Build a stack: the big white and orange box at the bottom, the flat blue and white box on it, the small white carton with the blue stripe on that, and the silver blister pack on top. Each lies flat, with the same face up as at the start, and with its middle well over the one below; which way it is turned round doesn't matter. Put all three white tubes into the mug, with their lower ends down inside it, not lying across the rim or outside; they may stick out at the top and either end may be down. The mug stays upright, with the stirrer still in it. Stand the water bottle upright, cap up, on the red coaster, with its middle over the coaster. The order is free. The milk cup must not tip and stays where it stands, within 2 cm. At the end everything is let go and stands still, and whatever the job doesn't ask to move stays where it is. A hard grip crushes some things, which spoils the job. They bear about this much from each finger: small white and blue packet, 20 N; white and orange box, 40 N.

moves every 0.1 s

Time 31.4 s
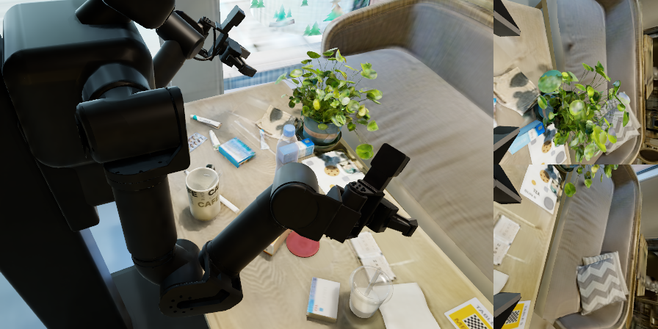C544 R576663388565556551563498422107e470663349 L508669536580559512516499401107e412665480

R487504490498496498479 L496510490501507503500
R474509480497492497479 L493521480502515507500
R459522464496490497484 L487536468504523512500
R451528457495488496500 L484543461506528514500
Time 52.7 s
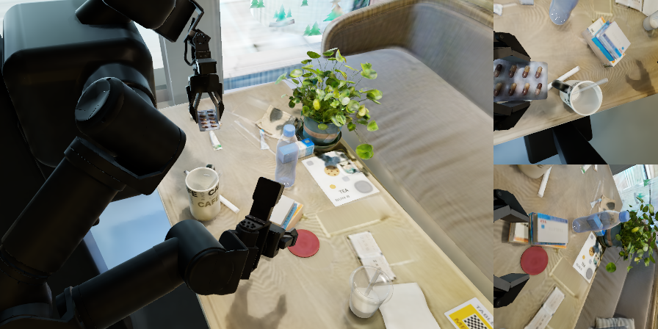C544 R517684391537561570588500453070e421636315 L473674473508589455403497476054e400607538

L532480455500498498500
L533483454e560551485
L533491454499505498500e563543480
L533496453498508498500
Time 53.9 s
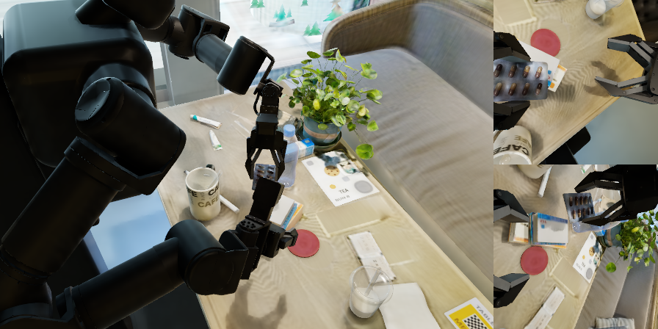C544 R517684391537561570588500453070e421636315 L512684424493588453401500515054e459630510

L524534476501510501500
L519535481501507501500e514512469
L510530491501503501500e504512480
L501524495
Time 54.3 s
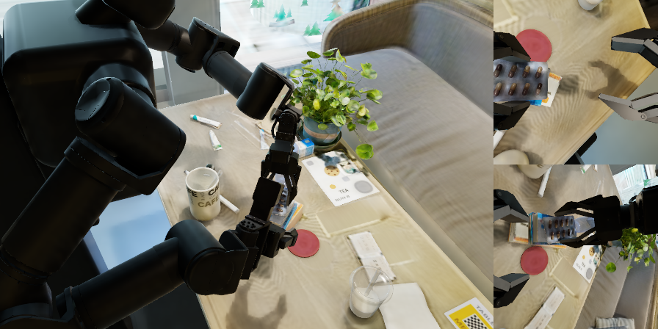C544 R517684391537561570588500453070e421636315 L518696417488588454403499523054e464634500

L500517501
L499514500
L500507499500500500518
L499502499500500500518
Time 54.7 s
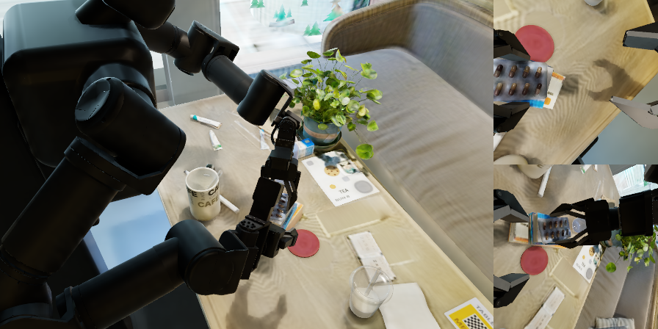C544 R517684391537561570588500453070e421636315 L518700417488588454403499523062e464635499

L500499499500500500514
hold
hold
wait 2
L500486501
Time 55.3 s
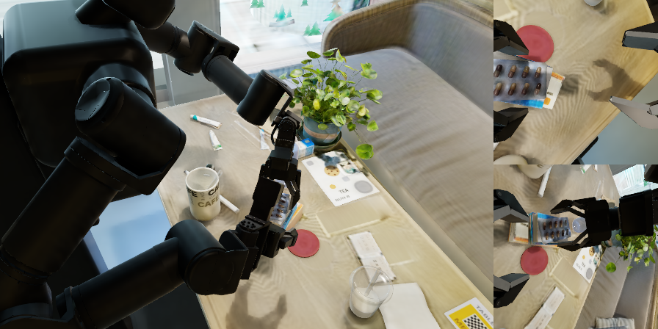C544 R517684391537561570588500453070e421636315 L518699417488588455403498523071e463635500

L499473503500499499500
L494470517497495497465
L486475530495491497465
R502496516501499499500 L476487548494486497474
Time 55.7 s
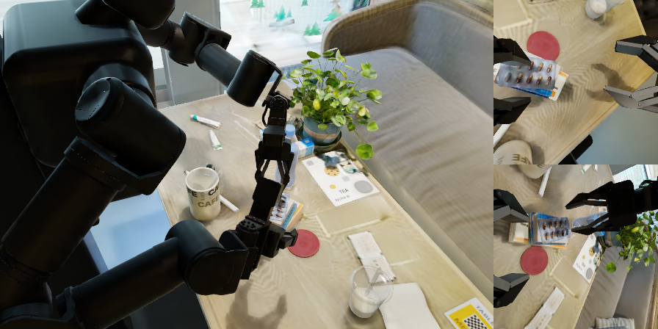C544 R517684391537561570588500453070e421636315 L515690424493587451401501516044e458633508

R505493532502497499500e524515498 L469493554493484496492
R508486553503493498500e541527503 L465503559493483498500
R510483563503491497500 L464506557493483498500e418498534
R511479571505491497500 L464509558493483498500e417491527
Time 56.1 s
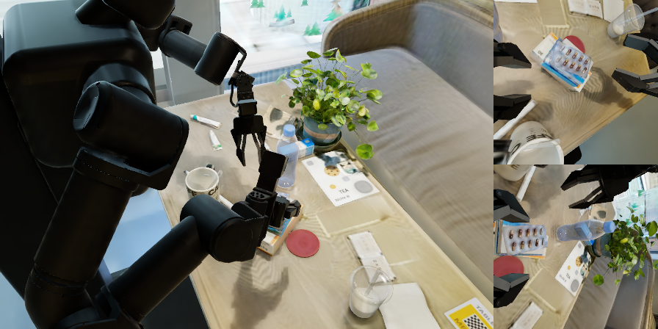C544 R520680412532558575592501460070e437647319 L502690449513581442401508489036e426632527

R511479571505492497500 L464511557493483498500
R512480571505492497500 L465513558494483498500
R511480571505491498500 L464514558494484498500
R511481564504492498500 L464516560494484499500
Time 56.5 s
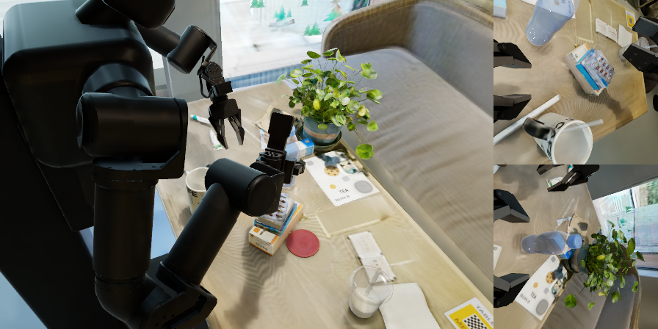C544 R524673439524553581596501471070e458659333 L489693471530573439407510465036e400619534

R510482558504493497500 L464518563495483499500
R508487544503495498500 L464518562495483499500
R506491533502496499500 L463519561494483499500
R504496516 L462520561494483499500
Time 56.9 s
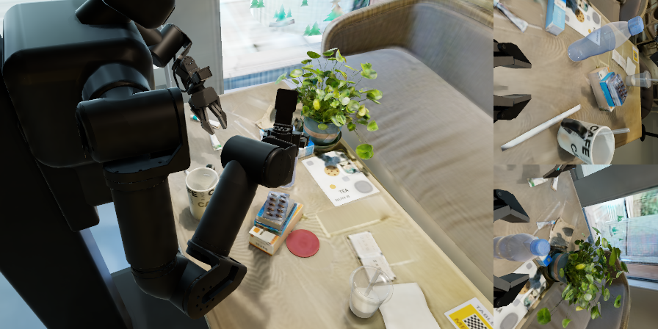C544 R526669455520549585597500477070e469662345 L476699495548565442418509443036e389605536

R501499506 L462520561495482499500
L463519561495482499500
L463519561494483499500
L464519561494482498500
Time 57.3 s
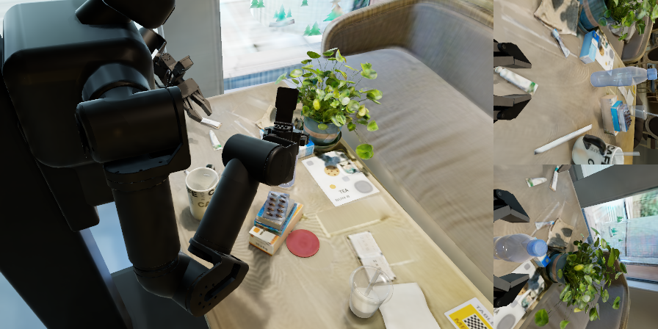C544 R526669456519549585597500478070e470662346 L464704520565558450436506424036e387605535

L464519560494482498500
Re506498496 L467517553495484498500
Re506498496 L471515548496485498500
L477512535497489498500
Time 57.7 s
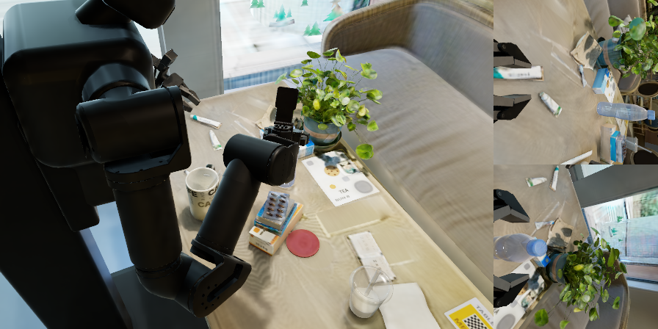C544 R527669456520549585597500478070e471661345 L453709540577551462454502411036e385615532

L482510527498492499500e493522488
L491505514499496500500e494513492
L496501507
hold
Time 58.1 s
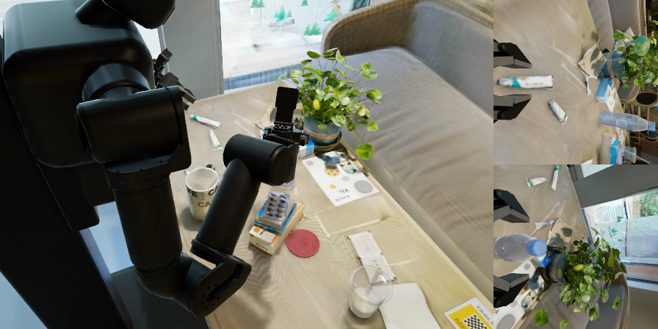C544 R526669456519549585597500478070e471661345 L450711545579550465459501409036e384620529

hold
hold
hold
R503507512
R505514525
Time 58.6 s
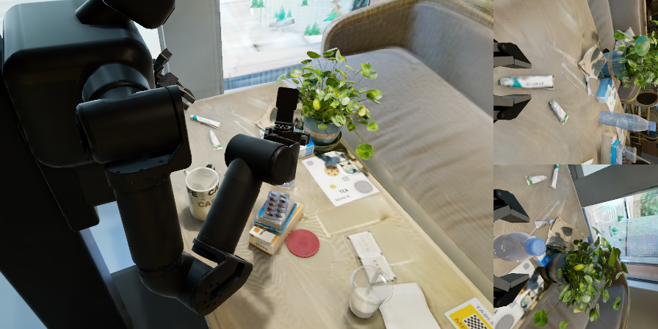C544 R527671459520549585597500477070e472662347 L449711545579550465459501409036e384620529

R505515530
R505514527
R504510520
R502508515
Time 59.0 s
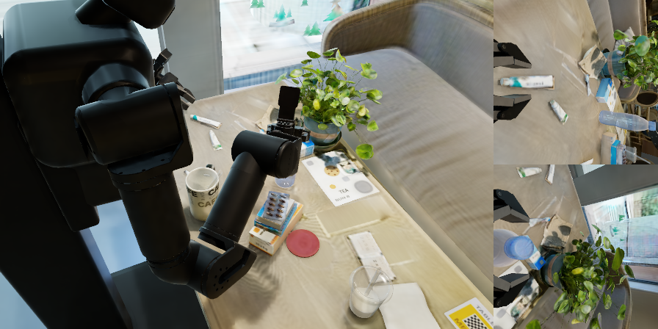C544 R529676468519549585597500478070e475662353 L449711545579550465459501409036e384620529

R502503508500500500460e510498501
R501501504500500500460e511497497
R502499500499500499460
R500500500500500500478
